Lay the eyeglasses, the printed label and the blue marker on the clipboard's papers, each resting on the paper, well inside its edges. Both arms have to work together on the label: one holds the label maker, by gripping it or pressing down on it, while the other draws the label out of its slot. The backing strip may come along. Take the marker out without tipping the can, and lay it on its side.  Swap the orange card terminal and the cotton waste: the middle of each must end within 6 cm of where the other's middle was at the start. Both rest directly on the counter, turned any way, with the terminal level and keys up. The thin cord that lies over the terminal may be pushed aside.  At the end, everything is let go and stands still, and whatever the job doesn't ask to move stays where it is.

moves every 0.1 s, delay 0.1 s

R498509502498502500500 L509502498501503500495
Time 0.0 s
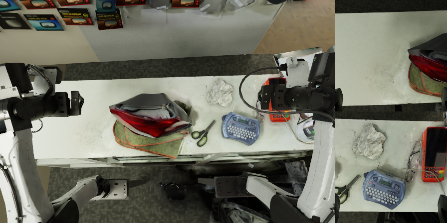C571 R582645315500589547600498503098 L422644312501589546600499500098

R496518504496504501500 L518503496501505499495
R492539507490508502500 L537506490503511499484
R489553511487511503500 L550504486506514498487
R487568515483514503500 L564505482508518497478
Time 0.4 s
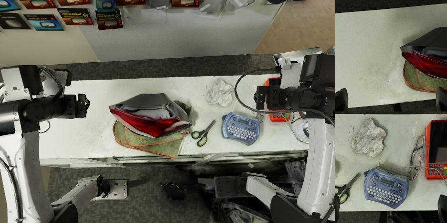C571 R579657316500593536600501498098 L435648308509588546599498484078

R487575518482517503500 L569505483509519497485
R487573519483519503500 L571507485509519496476
R487569519485519502500 L571508487508517496484
R489556517488517501500 L570508489509516495476
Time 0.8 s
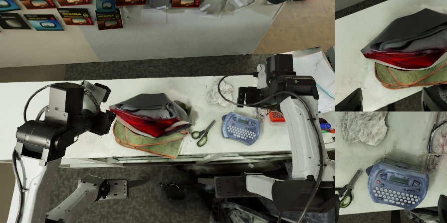C571 R574679320500599517599502485098 L457652302523586546591497459051

R491548514490515501500 L571506490509516495484
R494533509493512501500 L571506491510516494477
R496524504495509500500 L573505493510516493486
R497513500496505500500 L575510497509516494482
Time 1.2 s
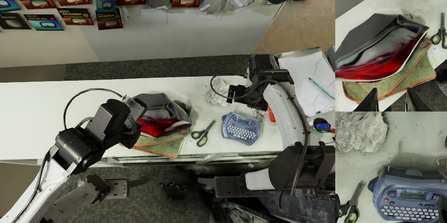C571 R572692325500600509596502473098 L482657295537582543578498437022

R497508497497503500500 L577514500508517494489
R498505496497501500500 L578518503507517493490
R499505495497501499500 L578521505507518492500
R499505494496500499500 L578524508507520491500
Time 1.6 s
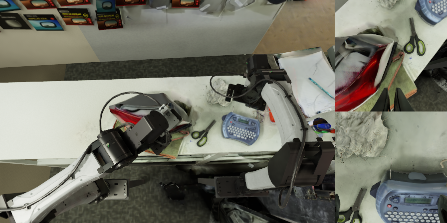C571 R572692326500600510596502471098 L505666293547580538564499423005

R499505493496500499500 L579526509507522491500
R499504494496500499500 L580529510506524491500
R500503495497500499500 L581530509506525490500
R500502496 L578526509505525490500
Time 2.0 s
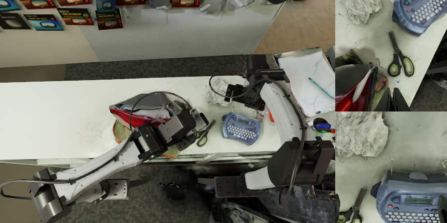C571 R571693325501600508596502471098 L528684296555579527545499411005

R501501497 L577518509505524488500
R501500497 L569506508506522487500
R500500498 L560502506505519488500
L544498503504515490500
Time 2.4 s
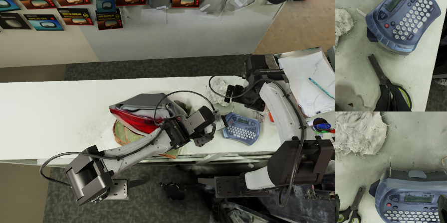C571 R572694324501600507596501471098 L546693299563576518528499404005

L535495501503512492500
L523492499503509493500
L517490499502507494500
L512491498502505495500
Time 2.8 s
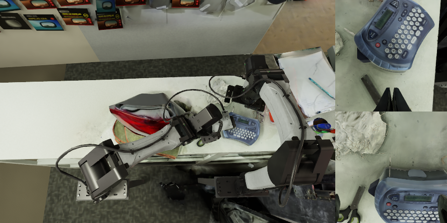C571 R572694324501600507596501471098 L550693299566573515523500403005

L510492499501504496500
L509493499501503497500
L509493499501503497500
L508494499501503497500
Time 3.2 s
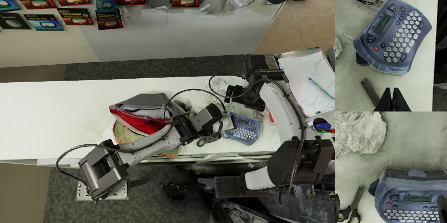C571 R572694324501600507596501471098 L551692299568572515521500402005

L506496499
L503499500
hold
hold
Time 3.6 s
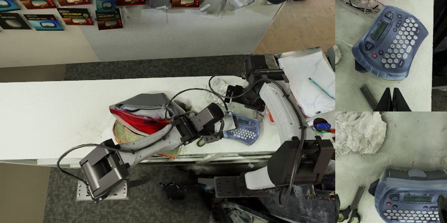C571 R572694324501600507596501471098 L553691299569571514519500402005

hold
hold
R501508502499500501478 L508505503
R501517504498501501478 L517510506
R502530507496501502460 L535520511
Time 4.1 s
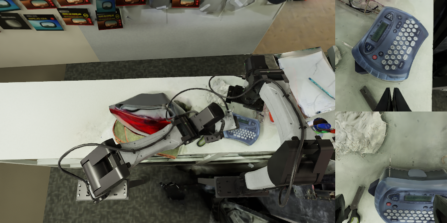C571 R572696324501600505596500471071 L557693300570570513519500402005

R503539511495501502463 L546528514
R503539511496501502462 L544532513
R502535511499501502480 L535532512
R502526509501501502492 L517526508
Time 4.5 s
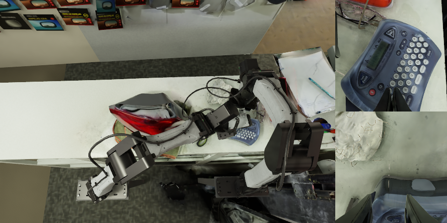C571 R572708325502600497596498471027 L570702303570571511516500401005

R501521508503501502500 L508518507
R501517507503501502500 L501509505500497500500
R501516506502501502500 L500504504500497500500
R502511506 L499504504500497500500
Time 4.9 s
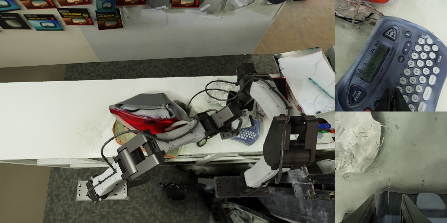C571 R572713325501600498596498471027 L572706304570570512516500401005

R502506506 L498504503500497501500
R502503504 L498505503500497501500
R501502503 L497506503499497501500
R501502502 L497506502499497501500
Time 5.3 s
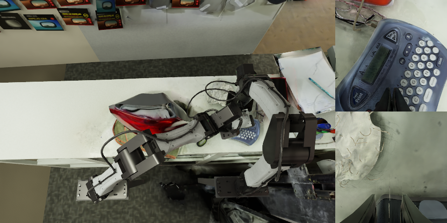C571 R572715326501600499595499470027 L573706304571570512517501401005

R501502502 L497505502
R501502501 L497505500
L497505500
L497505499
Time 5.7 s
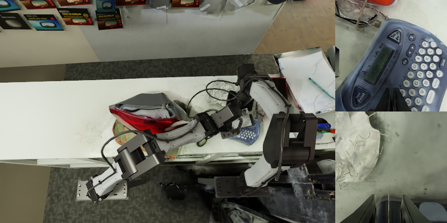C571 R572715327500600499595500469027 L573706305570570514519500402005

L498504499
L499502499
hold
hold
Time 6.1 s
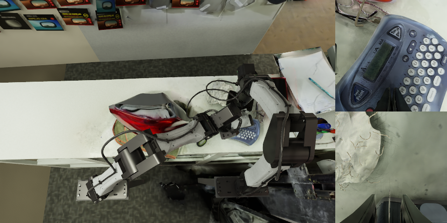C571 R572715327499600499595500470027 L572707305570570513519500402005

hold
R500500500500500500473 L499505499
R500500500500500500473 L498510499500500502500
R500500500500500500490 L492520496498500505500
L487526495497500508500
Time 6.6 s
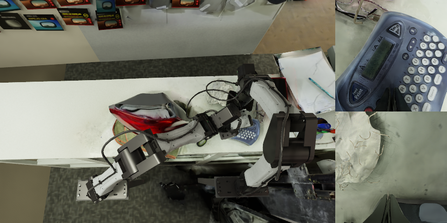C571 R572715327499600499595500470002 L572709305569571513519500402005

L482532493496500511500
L478539491494500514500
R501498502503500499499 L475543490494500515500
R501497504506500498499 L473547489493500517500
R502497507507500498499 L473547488493500517500
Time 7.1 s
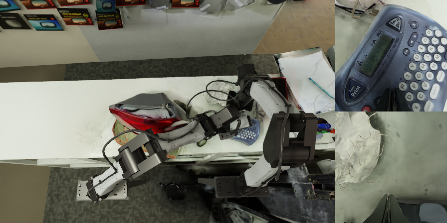C571 R572715327499600500595501470002 L571710305568572513519500402005

R503496510508500497499 L474547488493500516500
R505496516507500498499 L474546488493500516500
R506496521507500497499 L474546488493500516500
R508496527507500497499 L474546488493500516500
R510495533508500497499 L474546488493500516500
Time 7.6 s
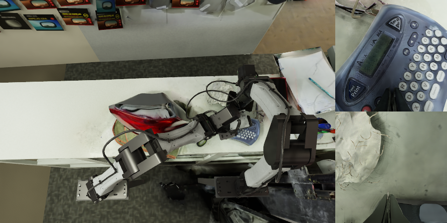C571 R572715327499600501595501470002 L571710305568572513519500402005

R511495536509500497499 L475545488493500516500
R511494537510500497499 L475545488493500516500
R510492533509500497499 L474545488493500516500
R508491529508500497499 L474545489493500516500
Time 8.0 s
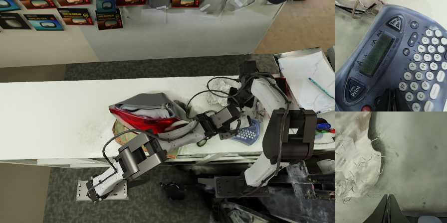C571 R574715333500600504595501470002 L571710305569572513519500402005

R507485522506500497499 L474545488493500516500
R505481516504500498499 L474545488493500516500
R505478513503500498499 L479538490494500513500
R505477509 L483530492495500510500
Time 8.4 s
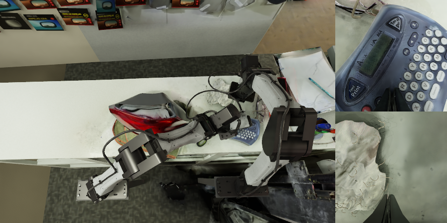C571 R575712339500600509595502470002 L571710305569572513519500402005

R504477506 L491516495497500506500
R504476505 L498503498499501501500
R504477505 L500495499500501500500
R504478505 L503487501501501498500
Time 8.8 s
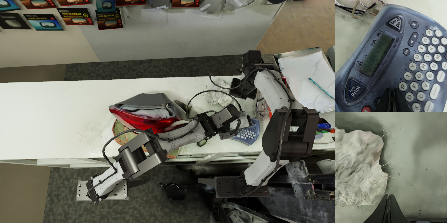C571 R575707340500600509595502470002 L571710305569572513519500402005

R504483504 L503475500
R503487503 L503463500
R503490502 L503459500
R503491503 L504455500501501497500
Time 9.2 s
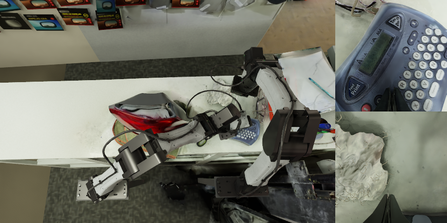C571 R576705340500600508595502470002 L571710304566574512519499402005

R503491504 L505456502502501495500
R503491505 L507458502503501494500
R503492504 L508458502504501493500
R502494503 L509457502504501492500
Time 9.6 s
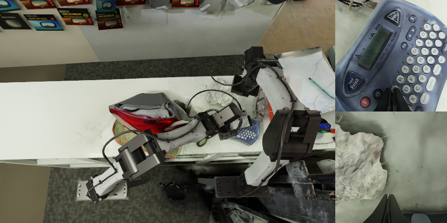C571 R576704341501600509595501470002 L570710304564576511519498402005

R501496501 L509456504504501492500
R501497501 L509456505504500492500
R500497501 L509458504504501492500
R500498501 L507465502504501493500
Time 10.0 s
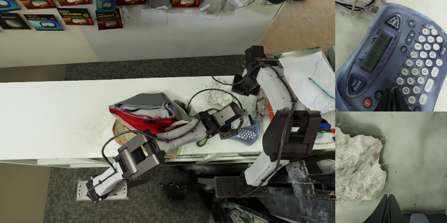C571 R576704341502600509595501470002 L571702305568573513519499402005

R500498501 L504480501502501496500
R500498501 L502497499
L500507500
L500509499
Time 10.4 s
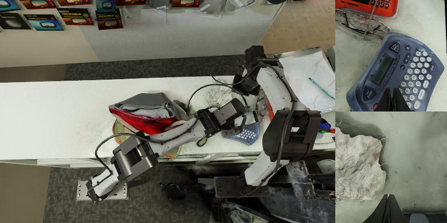C571 R576704341502600509595501470002 L572696305570570514519501402005

L500510499
L500509498
L500509499
L499509499
L499509499
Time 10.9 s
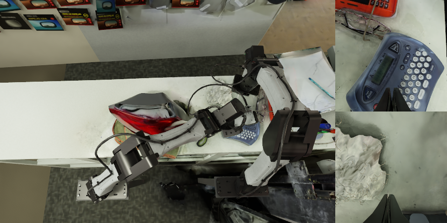C571 R576704341502600509595501470002 L572696305570570513518501402005

L500509499
L499508499
L499505500
hold
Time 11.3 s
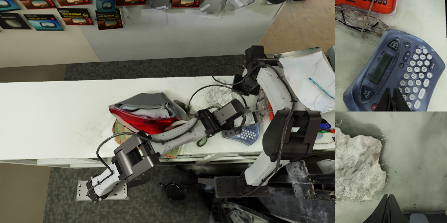C571 R576703341502600509595501470002 L572699305569571513518500402005

hold
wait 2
R510499502502504501499 L497490498
R520498503503508502499 L493481496
R542497506507517504499 L482462492500498500500
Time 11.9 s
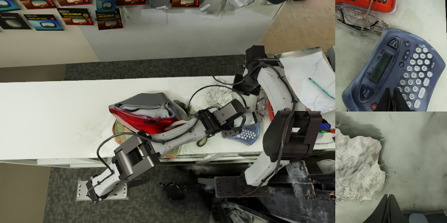C571 R579703341502599510595501467002 L572699304568572512518500402005

R556496509510524507499 L473442490501497499500
R569496512513529509499 L453429486501491498520
R574498513515533510499 L438427486501485498520
R575498516516534511499 L423441485500480500533
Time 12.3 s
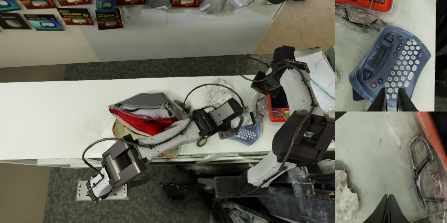C571 R602701343502598520581511442002 L561684300568572515522499402024

R576498521517534511499 L418454487499476502522
R576502524518534512499 L415464488498474504533
R576510524516534513499 L414467489498473504522
R575516521515534515499 L412468492498472504528
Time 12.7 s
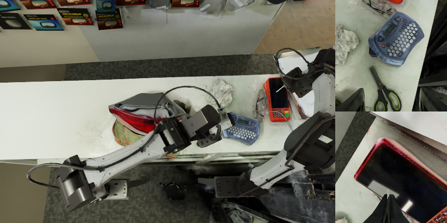C571 R630696347506592538553529421002 L537670294563573526540499408066

R576515522516535515499 L409470493498472505517
R577514522517535514499 L407475498497472505520
R579514522518536514499 L403480503496471507511
R579519522518536514499 L403488509495471508510
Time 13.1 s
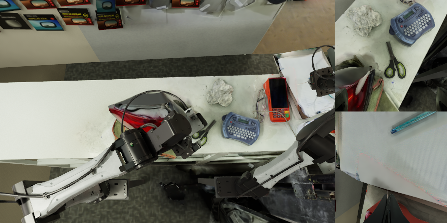C571 R658696352513586550519547414002 L512658291555574539560498420093

R579523521517536515499 L406492510495473508505
R569532519515532515499 L418497510495477508500
R561538517514529514499 L429498508496481507500
R538545512510520512499 L449500504497486506500
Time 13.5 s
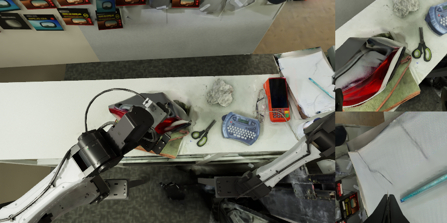C571 R685699357525578558482562424002 L485654296539579547579498439098

R522548510507514510499 L464498501498491504500
R508544508504507507499 L479496499500495502500
R503538509503504504499 L486494499501497501500
R500532507502502503499 L491492498
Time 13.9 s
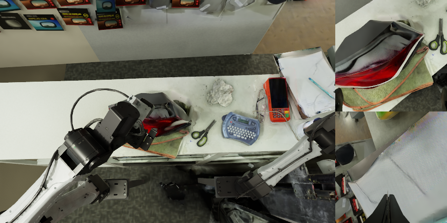C571 R690705357527576558473564428002 L480656297533582547582499443098

R498531505500501503499 L493492499503499499500
R497531504499500504499 L493492499503499499500
R496530504499500504499 L493492499503499499500
R496530503499500504499 L494493499503498499500
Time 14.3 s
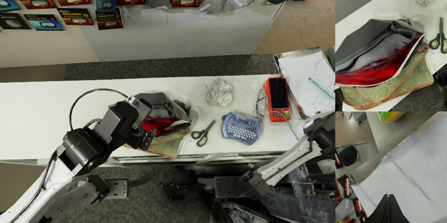C571 R690706358528576559473565429002 L479655296534581547582499443098

R496529503499500504499 L496496500
R496527503499500504499 L498499501
R495521502499500504499
R496510502
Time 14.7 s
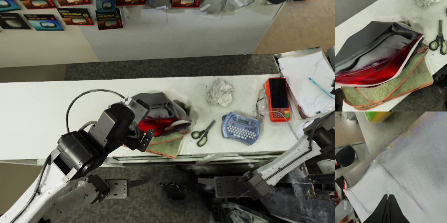C571 R690713358526577558470564429002 L478654296534580549582499443098

R497500502
R499496502
R499496501
R500496500
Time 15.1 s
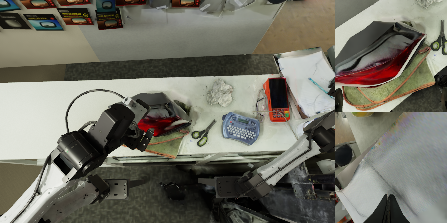C571 R689714359525577558470564429002 L478654296534580549582500443098

R500496499
R501495500
R501495500
R501494500
R501494500
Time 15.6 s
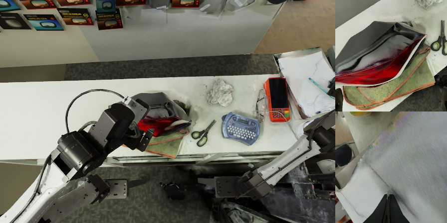C571 R689715359525577558470563429002 L478654296533580549583500444098

R501494500
R501494500500500499514
R501495500500500499510
R501495500500500499506
R500497498
R500497499
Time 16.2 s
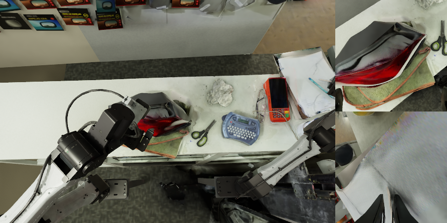C571 R689714359525577559470564429011 L478654296533580549583500444098

R500497499
R500497499
R499489496
R497482494
R495471493500498498500
